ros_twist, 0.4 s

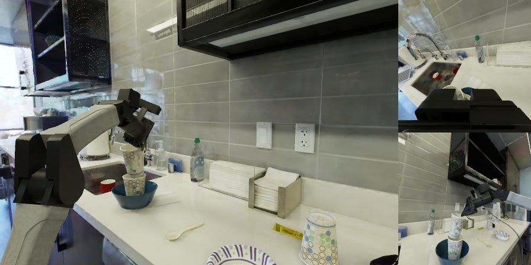R 432 364 232, 70 57 -43, 45 -82 -35, 3. Camera 64 -376 370, 66 74 -10, 75 -66 -1

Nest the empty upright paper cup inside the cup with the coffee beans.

twist: {linear: {x: 0.018, y: 0.018, z: -0.118}, angular: {x: -0.17, y: 0.17, z: 0.00}}
gripper: {position: 0.001}
